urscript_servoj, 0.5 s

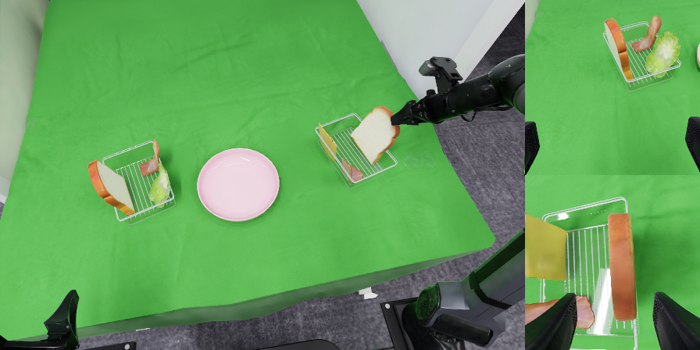R joints -28 109 -79 38 58 -55, 410 -400 149, 40 39 -83, 20 -92 -33, 50. L joints 1 1 -27 1 63 1, 112 309 250, 85 2 -53, -1 -100 -6, 100. Camera 11 1 692, 49 -8 -87, -17 -99 0
servoj([-0.4963, 1.9033, -1.3788, 0.6588, 1.0146, -0.9631]) # right
rq_move(127) # right
servoj([0.0128, 0.0189, -0.4774, 0.0217, 1.1010, 0.0109]) # left
rq_move(0) # left

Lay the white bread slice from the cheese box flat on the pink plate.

servoj([-0.5111, 1.9384, -1.4162, 0.6703, 1.0276, -0.9710]) # right
rq_move(129) # right
